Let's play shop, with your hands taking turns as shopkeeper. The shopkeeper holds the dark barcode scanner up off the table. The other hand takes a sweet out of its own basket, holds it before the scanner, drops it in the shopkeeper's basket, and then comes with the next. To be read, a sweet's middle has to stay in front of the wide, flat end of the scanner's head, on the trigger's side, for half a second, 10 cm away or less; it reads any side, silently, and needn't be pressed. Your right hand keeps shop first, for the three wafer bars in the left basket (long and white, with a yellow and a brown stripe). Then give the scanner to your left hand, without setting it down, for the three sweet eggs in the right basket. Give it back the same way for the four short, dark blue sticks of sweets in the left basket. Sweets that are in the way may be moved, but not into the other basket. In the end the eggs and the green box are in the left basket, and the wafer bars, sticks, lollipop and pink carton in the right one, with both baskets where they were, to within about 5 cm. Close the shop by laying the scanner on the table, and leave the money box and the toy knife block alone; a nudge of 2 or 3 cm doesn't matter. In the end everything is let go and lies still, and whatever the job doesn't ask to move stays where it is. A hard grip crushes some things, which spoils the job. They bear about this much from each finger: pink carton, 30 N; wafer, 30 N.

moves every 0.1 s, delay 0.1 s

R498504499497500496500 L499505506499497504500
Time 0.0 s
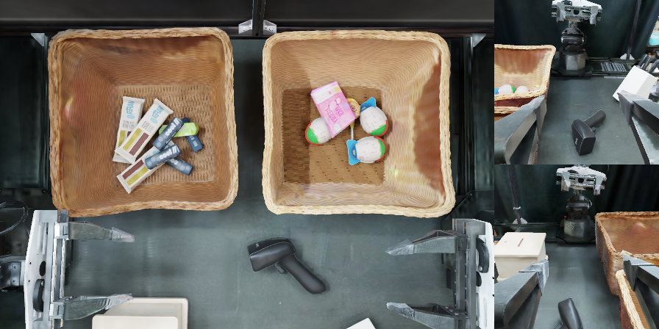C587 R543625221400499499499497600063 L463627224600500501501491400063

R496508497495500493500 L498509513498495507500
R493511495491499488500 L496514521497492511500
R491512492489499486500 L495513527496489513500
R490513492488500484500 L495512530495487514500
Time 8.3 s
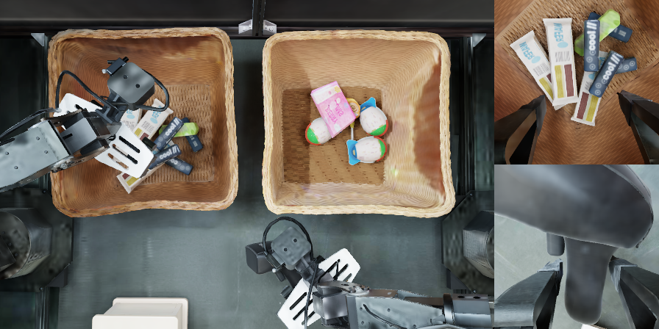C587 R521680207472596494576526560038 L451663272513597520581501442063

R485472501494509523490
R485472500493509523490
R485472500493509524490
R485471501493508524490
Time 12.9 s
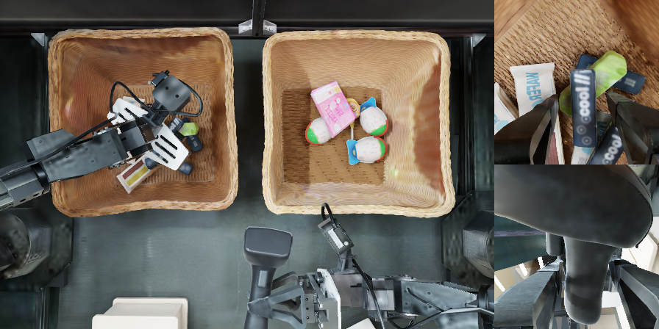C587 R498641209400502499502600499038 L461690278520594527579501439041

L498506495
L497505495
L497505495
L497505495500500501460
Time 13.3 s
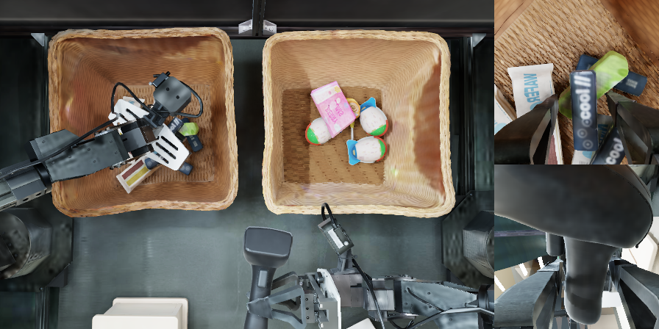C587 R498641209400502499502600499038 L461692278520594527579501439041

L498504496500500501460
L500502498500501500474
L499502498499501500478
L500501498500500500478
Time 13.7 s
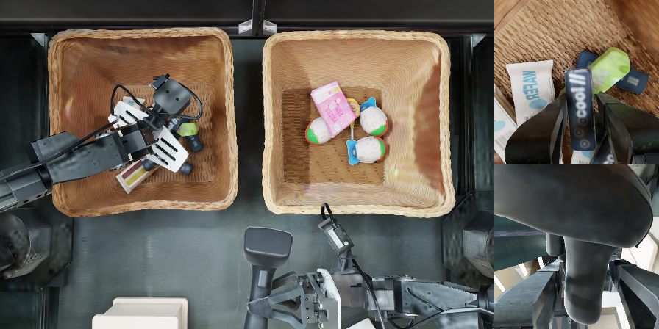C587 R498641209400502499502600499038 L461692278520594528579501439023

L500501498500500500478
L500491500
L502481502501499499490
L506475511505498496490
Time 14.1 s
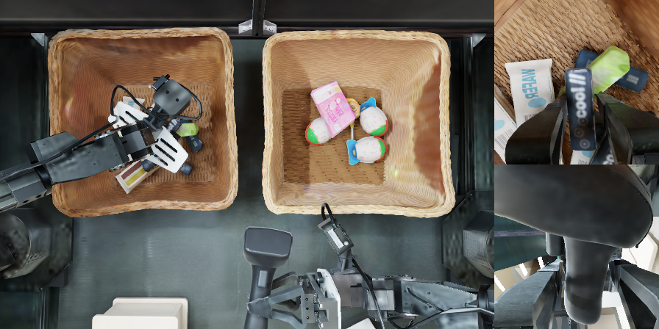C587 R498641209400502499502600499038 L460692277519594527579502439023

L513470521509497493490
L517475531513495490490
L520481539516494488490
L521488541516494488490
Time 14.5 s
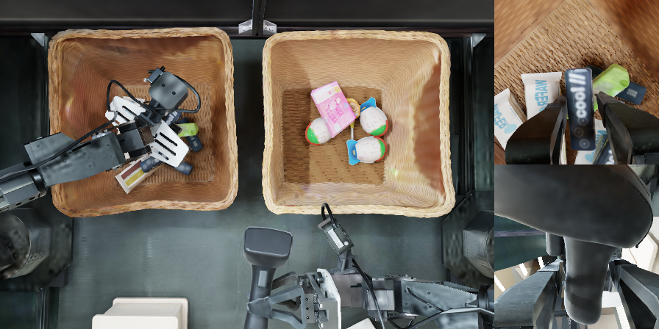C587 R498640209400502499502600499038 L464686284524589539583502444023

L519495540516495489490
L514504533513496492490
L511511527511498494490
L506517518507500498490
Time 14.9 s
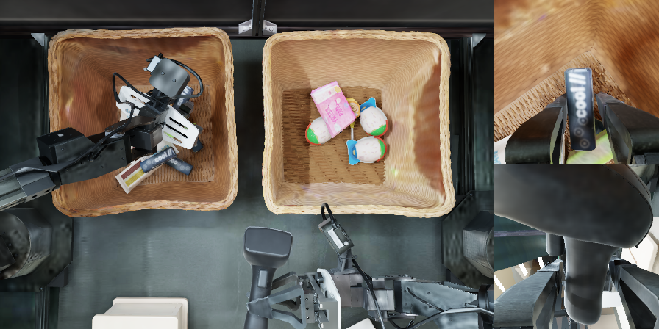C587 R498640209400502499502600499038 L469687293530580552587500450023

L502520511504501500490
L499515508
L497511506
L497505506501500501517
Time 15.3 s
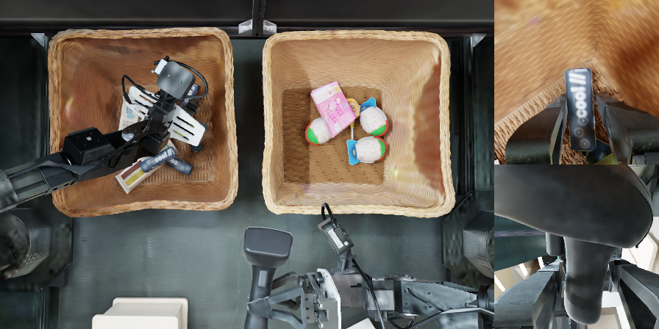C587 R498640209400502499502600499038 L471694296532577555586501450023

L495503505501500501517
L496501505501499500514
L496498506
L498498505
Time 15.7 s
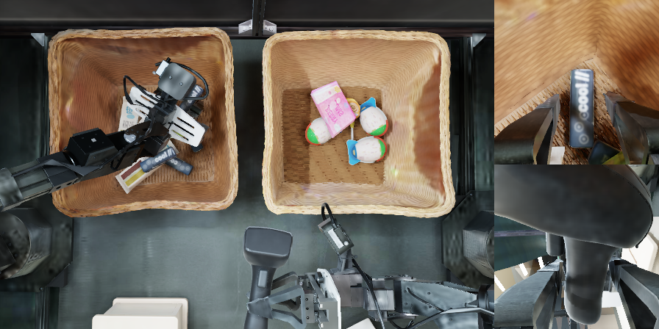C587 R498640209400502499502600499038 L471695296532577555586501449038

L497498505
L498497504
L497487502500499501500
L497475500499500501500
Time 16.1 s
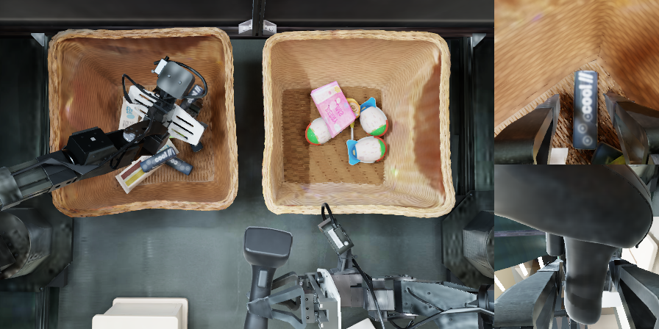C587 R498640209400502499502600499038 L470695296531577555586502449038

L494461494497499503505
L492453489495498505505
L485454480492498508509
L481456472489499511507
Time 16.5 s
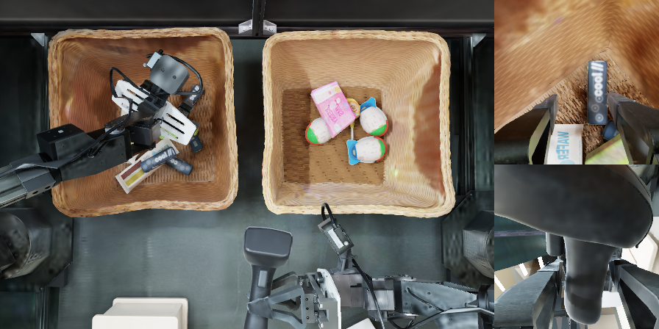C587 R498640209400502499502600499038 L464685294523582552585509449044

L479460467488500513511
L479460466488500515508
L481464470489500513509
L483468473490501512505
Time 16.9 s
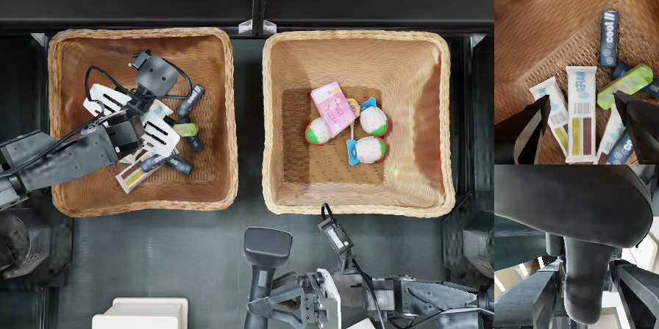C587 R498640209400502499502600499038 L454673284505592539583518448057

L490475481494501508500
L496481486496501505500
L501487492
L503491497
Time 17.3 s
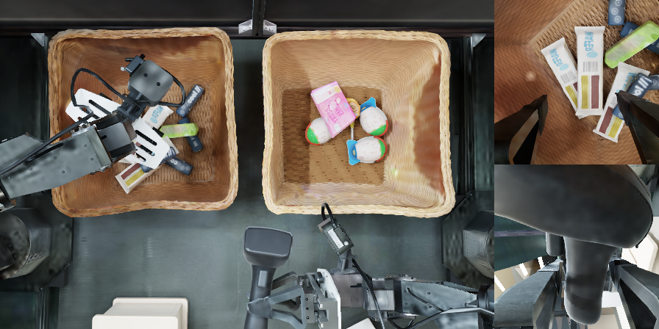C587 R498640209400502499502600499038 L449667278493595531581523446060

L506492499
L506493500501502498500
L506493500501502498500
L506493500502501498500
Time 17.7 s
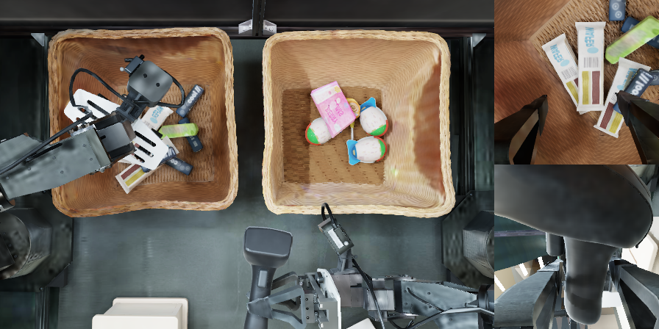C587 R498640209400502499502600499038 L449666277493595530581523446060

L505495499
L504497500
L502498501
hold
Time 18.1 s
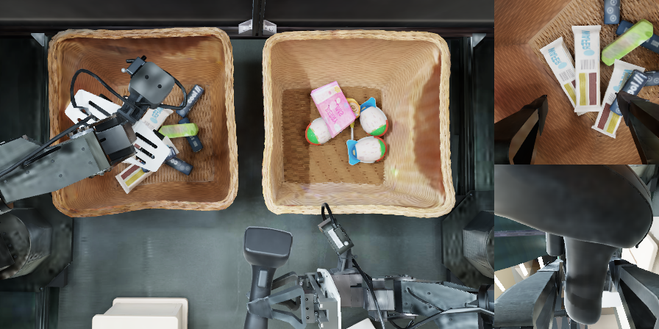C587 R498640209400502499502600499038 L450665277495595531580523445060

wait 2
L499511500499500500500
L497524499497500501500
L493538498496499503500
L490547498495499504500
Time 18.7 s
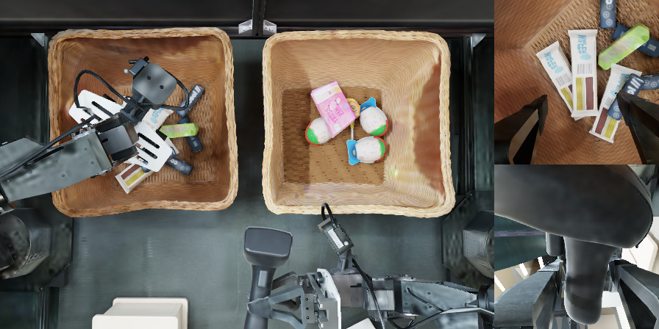C587 R498640209400502499502600499038 L451668277496595531580522445060

L489542499496499504500
L488542499496499504500
L488545500497499504500
L488540500497499503500
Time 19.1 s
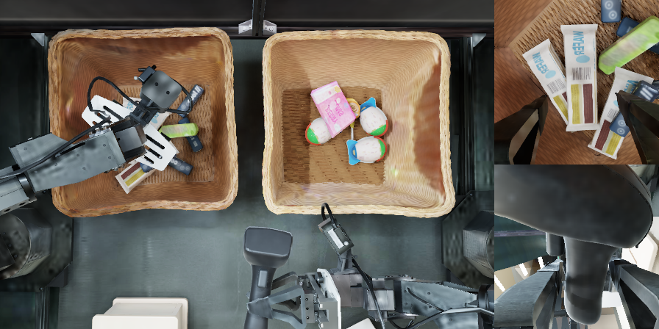C587 R498640209400502499502600499038 L450681277494596528580521444060

L488535501498499503500
L488534501498499503500
L489528500498499503500
L489520499498499502500
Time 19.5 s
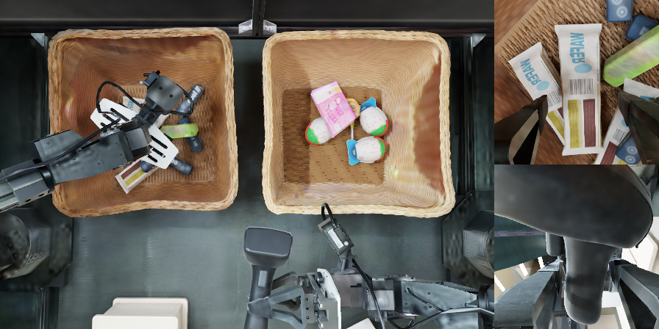C587 R498640209400502499502600499038 L449690279495596529580521444060

L489519496497499503500
L489515495497499504500
L491509496498499503500
L492508496498499502500
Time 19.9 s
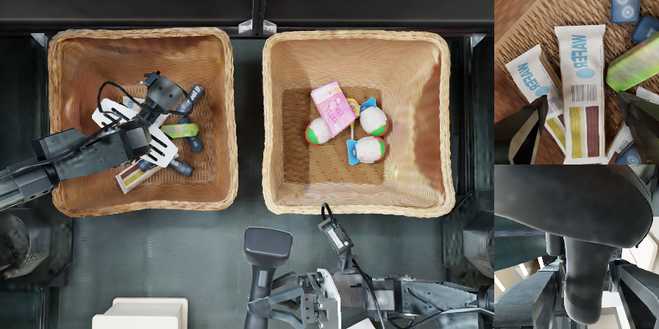C587 R498640209400502499502600499038 L448693279494596528580521444060

L492508496498499503500
L492508496498499503500
L493507497498499502492
L494506497499499502492
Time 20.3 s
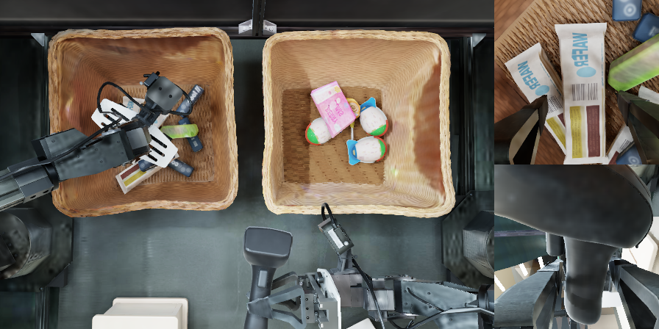C587 R498640209400502499502600499038 L447693279493596527580521444058

L494505498499499502484
L495504499499500501484
L498501500500500500484
L498501500500500500484
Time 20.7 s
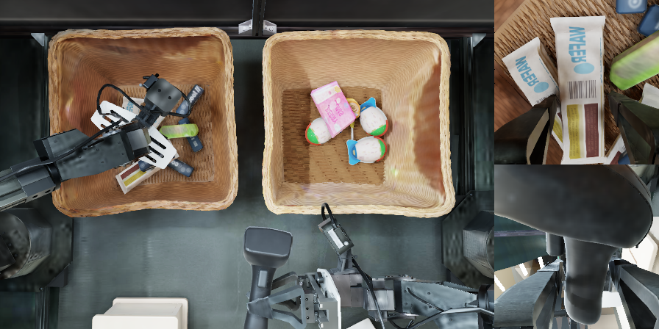C587 R498640209400502499502600499038 L446695278492596526580522444044

L498500500500500500492
L499500500500500500492
L502487498500500500492
L505474496500501500490
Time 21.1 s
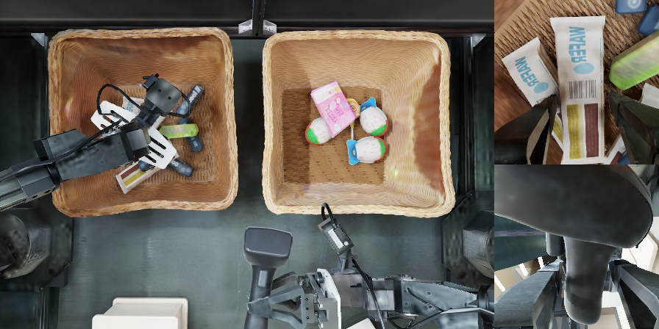C587 R498640209400502499502600499038 L446695278492596526580522444044

L515457493500504496490
L526446491500507492490
L523460492500506492490
L516477495501504495490
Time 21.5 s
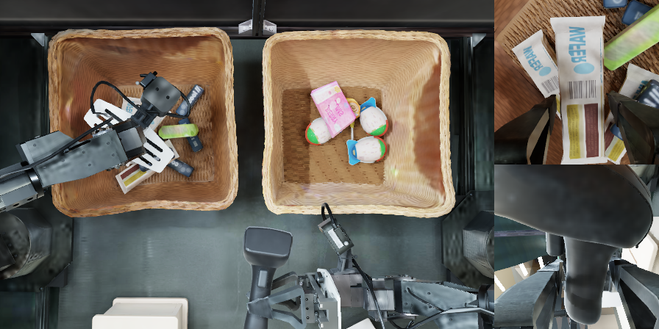C587 R498640209400502499502600499038 L448684275494597524579520441044

L510488499501502497490
L509490500501501497490
L509490501502501497490
L509491501502502497490
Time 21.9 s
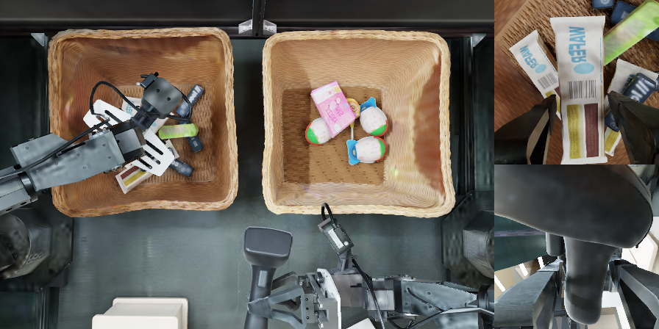C587 R498640209400502499502600499038 L449682275495597524578518440044

L507493500
L504496501
L502497501
hold
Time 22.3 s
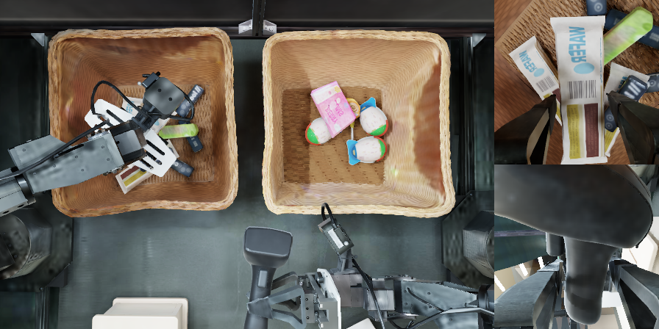C587 R498640209400502499502600499038 L451680275498597525578518440044

hold
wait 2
L512483493499505496490
L524463486498510491490
L532452481498513488490
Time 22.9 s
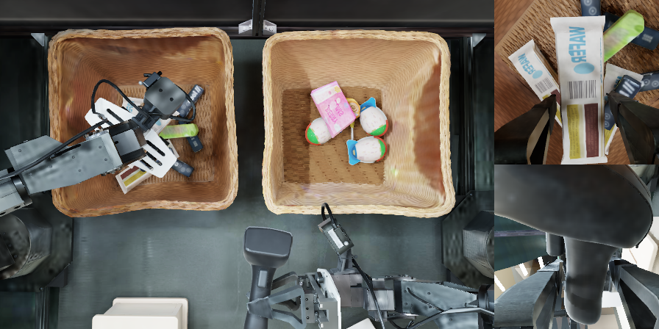C587 R498640209400502499502600499038 L453676274502597525576515436044

L534449479497514487490
L535450478497515487490
L534450478497515486490
L535451478497515486490
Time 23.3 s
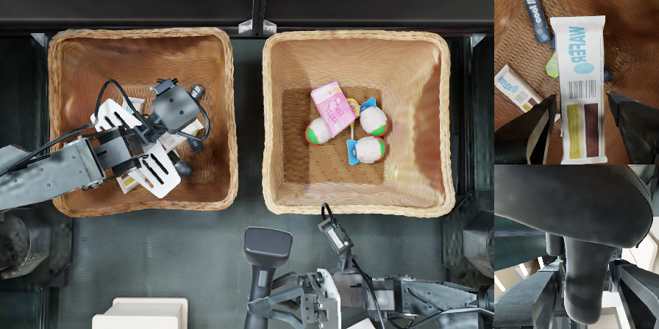C587 R498640209400502499502600499038 L466659267521596520564502423044

L536450478496515486490
L539453476496515486490
L541455474497515486490
L543459473497515487490
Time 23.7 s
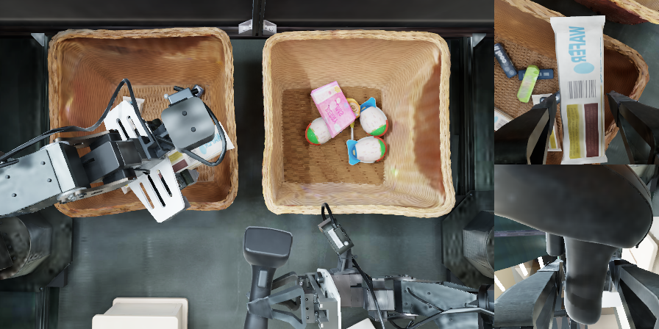C587 R498640209400502499502600499038 L479641260541591512548490413044

L545463472496516488490
L547464472496516488490
L547465473496515487490
L542469475496514488490
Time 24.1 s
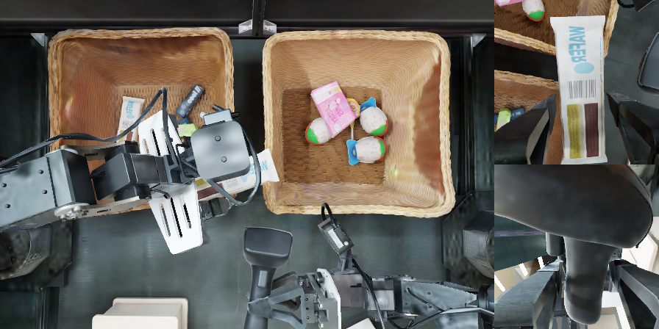C587 R498640209400502499502600499038 L494627251556583500528481406044

L537473477497512490490
L527482483497508493490
L520488488498506495490
L511496494498503498490
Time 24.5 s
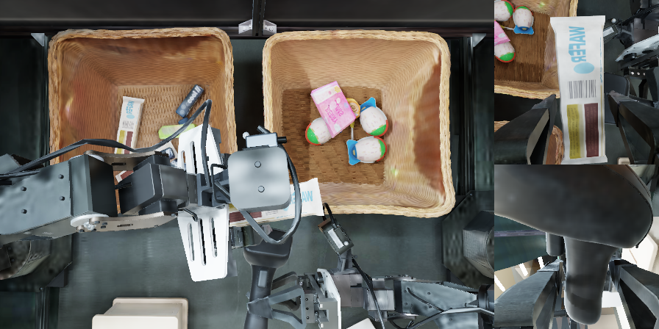C587 R498640209400502499502600499038 L506618244564576490513477404044

L507500498
L504502498
L503502499
L502502498
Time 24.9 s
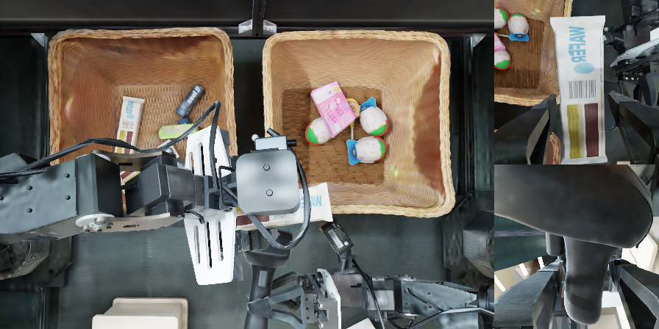C587 R498640209400502499502600499038 L507616244565575489511476404044

L503502499
L501502499
L501502499
hold
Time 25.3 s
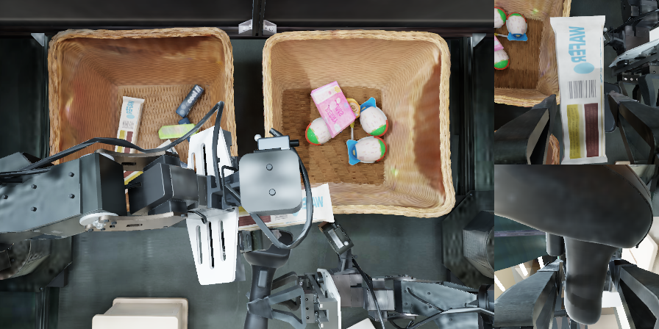C587 R498640209400502499502600499038 L508617243565575488511475404044

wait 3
L500510508500501501490
L500520516500502502490
L499531525499501504490
L497536531498500505490
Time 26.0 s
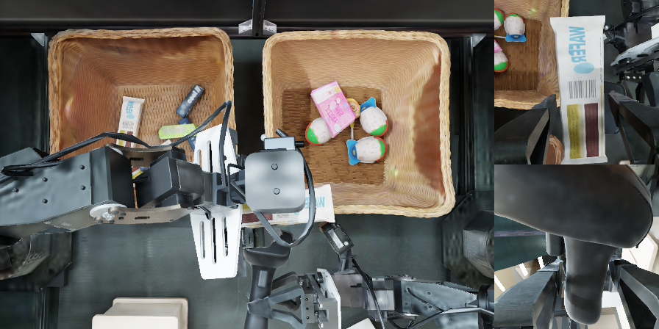C587 R498640209400502499502600499038 L508620245564575486507476403044

L497534529498500505490
L500534527497501505490
L503536526497501506490
L502532524498501506490
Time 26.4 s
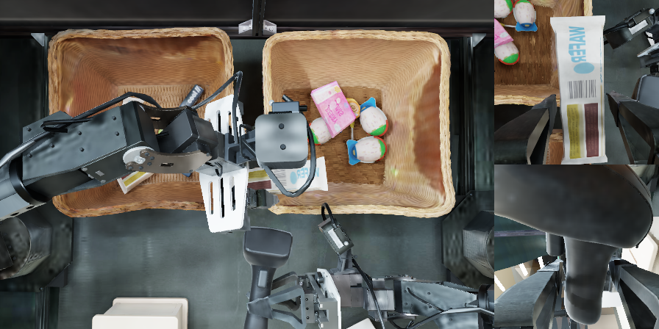C587 R498640209400502499502600499038 L509631254560578483506474404044

L512526518498501505490
L524519512498502505490
L533513503498503505490
L536508496498503505490
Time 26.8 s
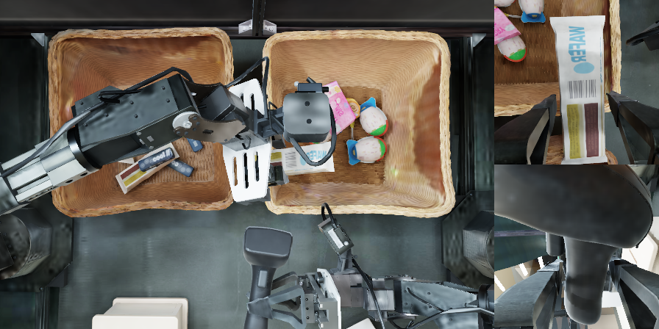C587 R498640209400502499502600499038 L514641260554582480506472404044

L534503490499503504490
L531510490499503504490
L529517492499502504490
L520515496499501503490
